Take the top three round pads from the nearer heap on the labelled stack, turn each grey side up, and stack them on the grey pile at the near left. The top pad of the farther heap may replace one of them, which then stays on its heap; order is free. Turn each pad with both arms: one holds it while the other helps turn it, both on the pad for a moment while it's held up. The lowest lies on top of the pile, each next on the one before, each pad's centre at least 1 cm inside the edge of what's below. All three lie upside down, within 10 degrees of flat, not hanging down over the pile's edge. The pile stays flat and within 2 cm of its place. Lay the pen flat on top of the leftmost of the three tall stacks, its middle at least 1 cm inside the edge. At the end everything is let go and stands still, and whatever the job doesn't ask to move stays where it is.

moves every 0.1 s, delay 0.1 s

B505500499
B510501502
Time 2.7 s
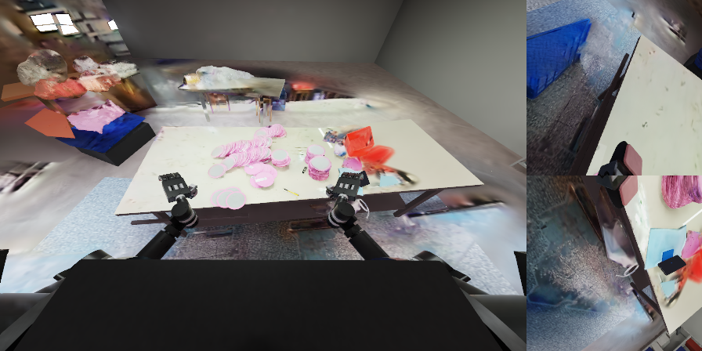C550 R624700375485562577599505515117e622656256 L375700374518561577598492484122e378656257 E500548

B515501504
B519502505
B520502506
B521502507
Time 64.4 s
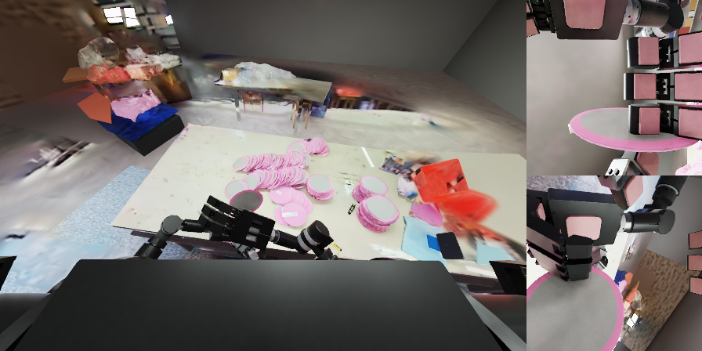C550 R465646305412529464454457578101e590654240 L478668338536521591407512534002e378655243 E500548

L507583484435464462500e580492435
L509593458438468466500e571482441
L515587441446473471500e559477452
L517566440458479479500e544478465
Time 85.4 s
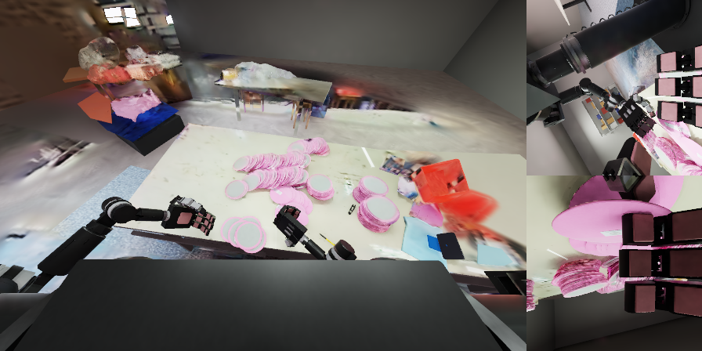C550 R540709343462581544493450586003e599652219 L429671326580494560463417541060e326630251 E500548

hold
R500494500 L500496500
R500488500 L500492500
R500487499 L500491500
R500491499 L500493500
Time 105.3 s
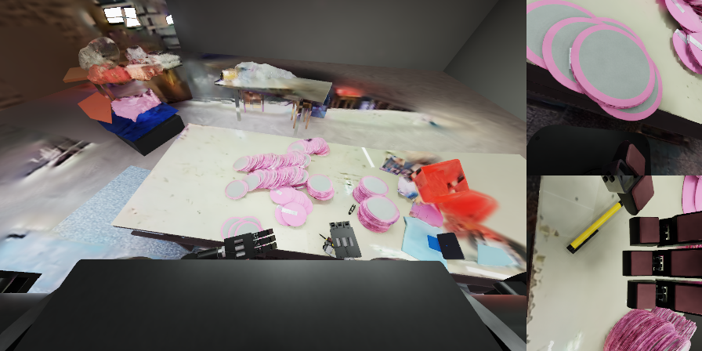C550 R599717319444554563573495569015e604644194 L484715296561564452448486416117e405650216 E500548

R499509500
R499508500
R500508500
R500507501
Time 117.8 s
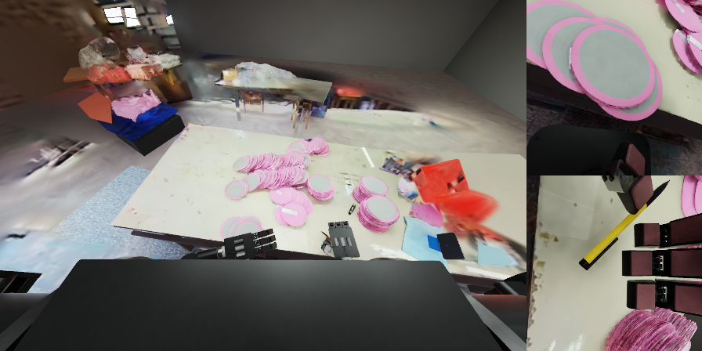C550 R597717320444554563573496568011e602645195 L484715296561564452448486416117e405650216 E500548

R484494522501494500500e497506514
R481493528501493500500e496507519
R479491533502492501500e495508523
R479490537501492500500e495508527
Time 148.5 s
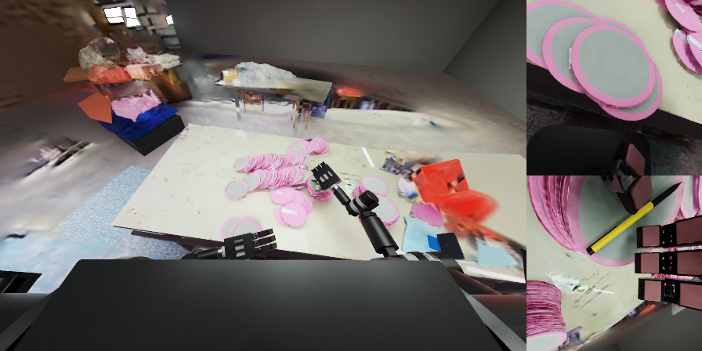C550 R599698405449575542545481587033e621646266 L484715296560564452448486416117e405650216 E500548

hold
hold
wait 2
R499499497
R497498494
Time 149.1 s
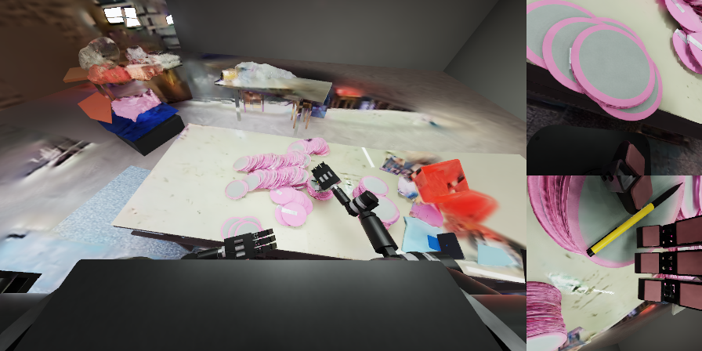C550 R598698404449575542545481587033e620646266 L484715296561564452448486416117e405650216 E500548

R496499493
R496498493
R497498492
R497498492
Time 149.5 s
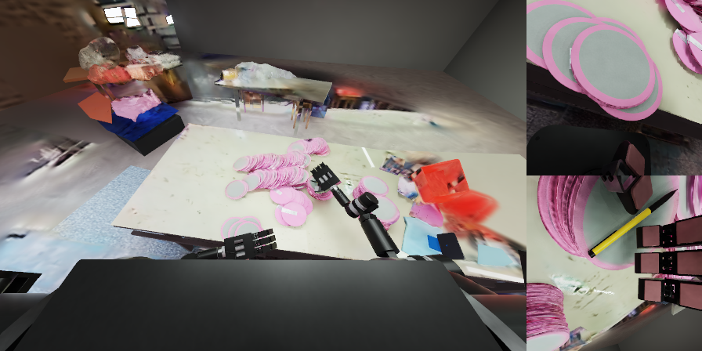C550 R597697402449575542545481587033e621647263 L484715296561564452448486416117e405650216 E500548

R497494494
R497489495
R497490497
R498491498
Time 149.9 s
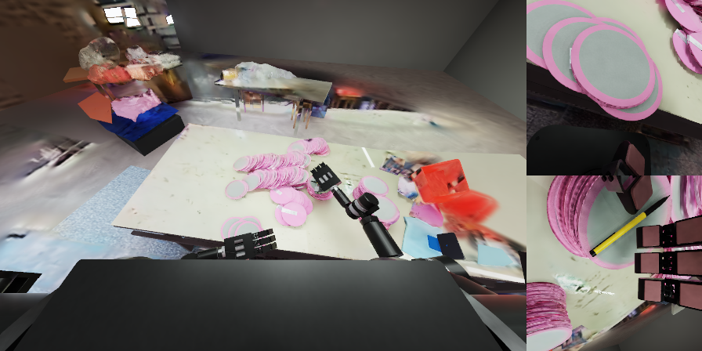C550 R595693399449575542545482587033e626648260 L484715296561564452448486416117e405650216 E500548

R498488498
R498487497
R498487498
R498487498
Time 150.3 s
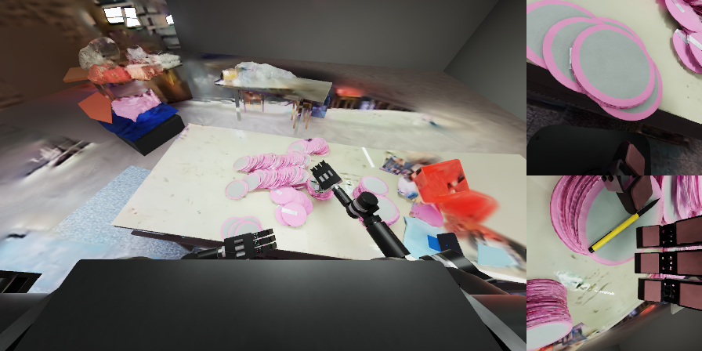C550 R594689398449575542545482587033e634646261 L484715296560564452448486416117e405650216 E500548

R498486498e532484515
R499489499
R500495500
hold
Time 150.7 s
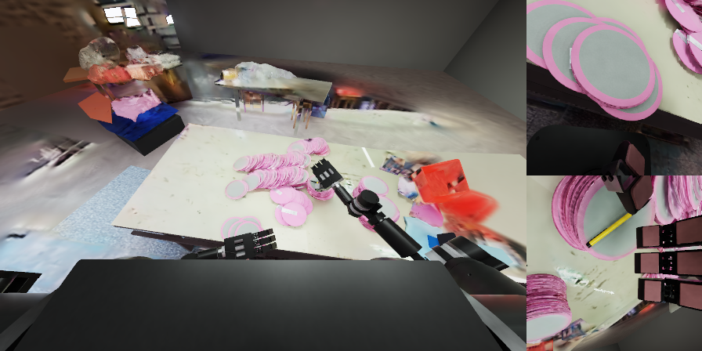C550 R593684397449575542545481587033e644641266 L484715296560564452448486416117e405650216 E500548

hold
hold
R501505501
R502510501
R502511500
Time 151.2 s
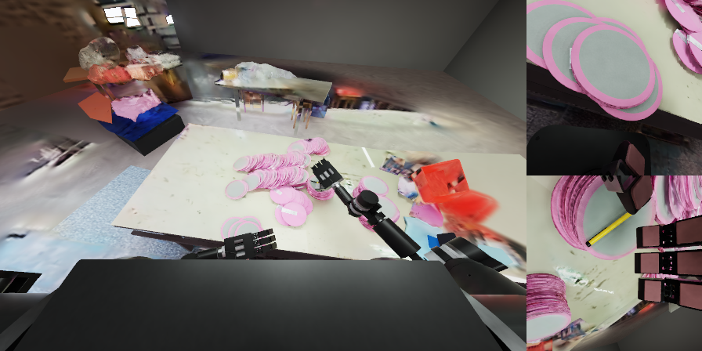C550 R594685398449575542545481587033e642642265 L484715296560564452448486416117e405650216 E500548

R501510500
R501509501
R501508500e480507493
R501507500e484505495
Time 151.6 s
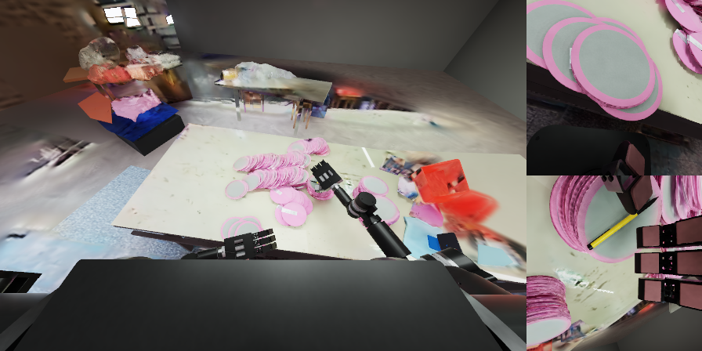C550 R594689398450575542544481588033e633646261 L484715296560564452448486416117e405650216 E500548

R501507500
R500506500
R500505500
R501505500
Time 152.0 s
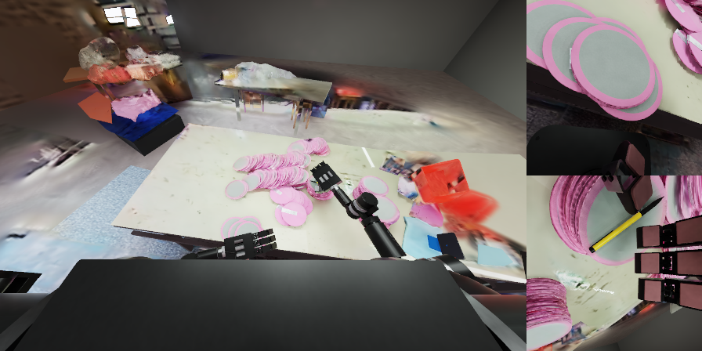C550 R595691398449575542545481587033e627648259 L484715296560564452448486416117e405650216 E500548

R501505500
R500504500
R500503500
R500503500
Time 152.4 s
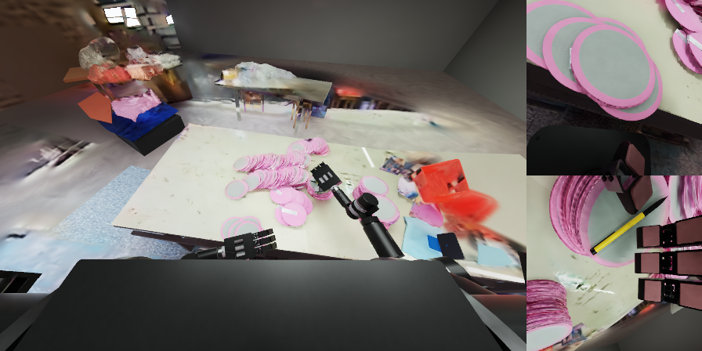C550 R595693398449575542545481587033e625648259 L484715296560564452448486416117e405650216 E500548

R500503501
R500502500
R500502500
R500503500
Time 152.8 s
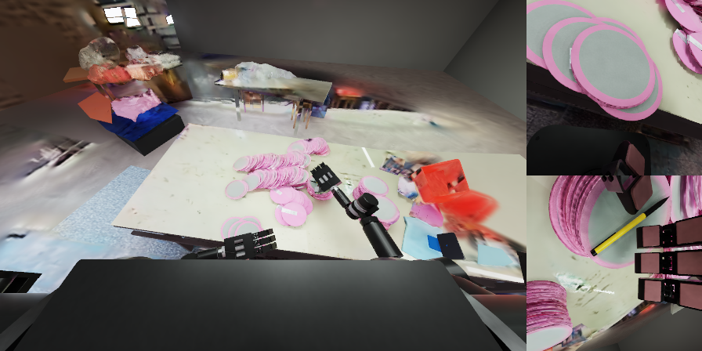C550 R595694399449575542545481587033e624648259 L484715296560564452448486416117e405650216 E500548

R500503500
R500503499
R500503499
R500503500
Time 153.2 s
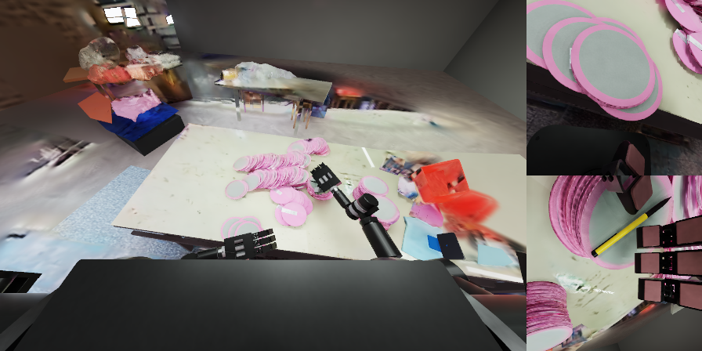C550 R595695399449575542545481587033e623649259 L484715296560564452448486416117e405650216 E500548

R500503500
R500503500
R500503500
hold
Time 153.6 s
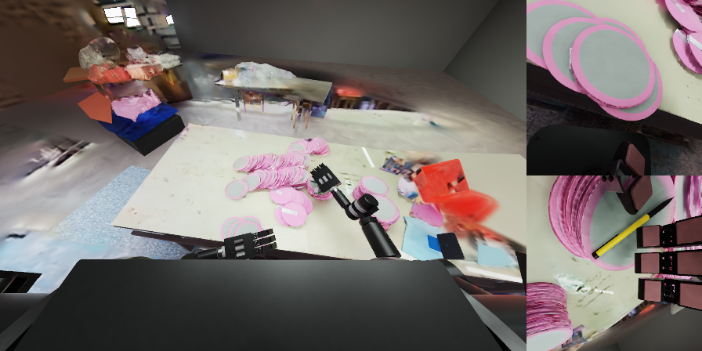C550 R595696399449575542545481587033e621649259 L484715296560564452448486416117e405650216 E500548

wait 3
R500501499
R500503498
R499503497
R499502497
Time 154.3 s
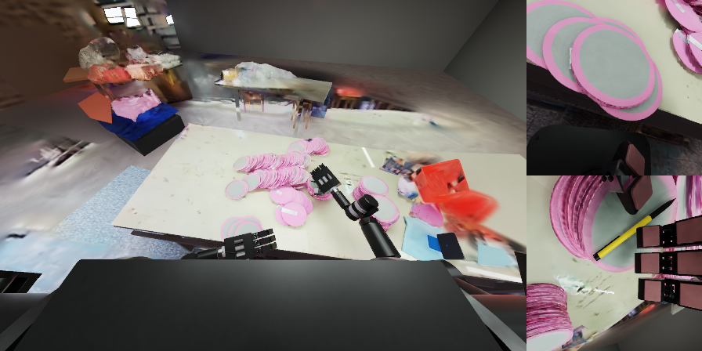C550 R595697398449575542545481587033e621649259 L484715296560564452448486416117e405650216 E500548

R499501498
R499501498
R499501497
R499500497
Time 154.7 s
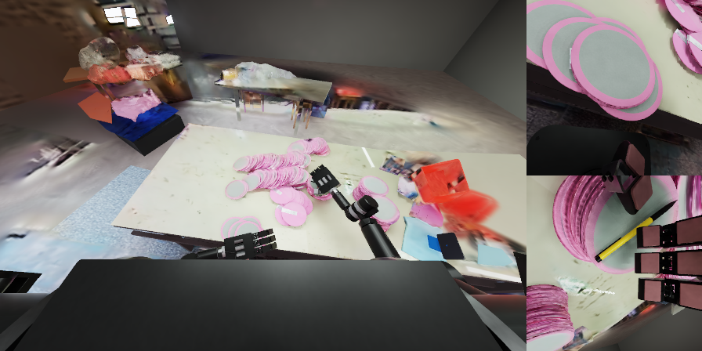C550 R595697397449575542545481587033e621649258 L484715296560564452448486416117e405650216 E500548

hold
R499501499
R499501498
R499500497
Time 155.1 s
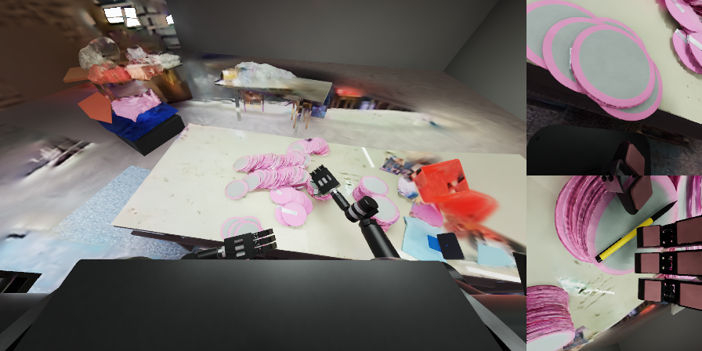C550 R594697396449575542545481587033e621649257 L484715296560564452448486416117e405650216 E500548

R499500498
R500501498
R500501498
R499500498
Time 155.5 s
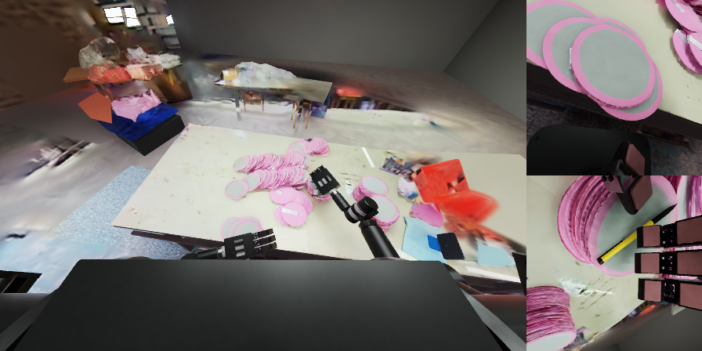C550 R594697395449575542545481588033e621650256 L484715296560564452448486416117e405650216 E500548

hold
hold
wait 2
R500498500
R499495500
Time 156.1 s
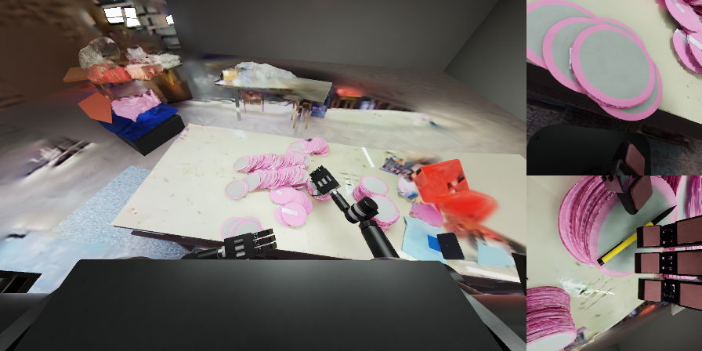C550 R594697395449575542545482587033e620650256 L484715296560564452448486416117e405650216 E500548

R500496501503500498500
R501498502506499497500
R499500501506499498500
R500500501505500498500
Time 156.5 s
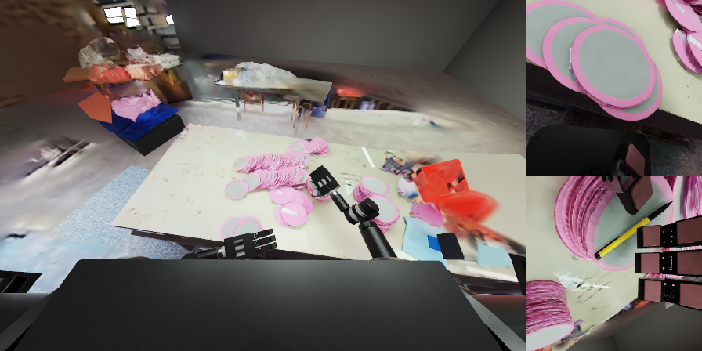C550 R594695396452574546543474587033e617650255 L484715296561564452448486416117e405650216 E500548

R500502500504500499500
R500503500504499499500
R500503499503500500500
R500503500
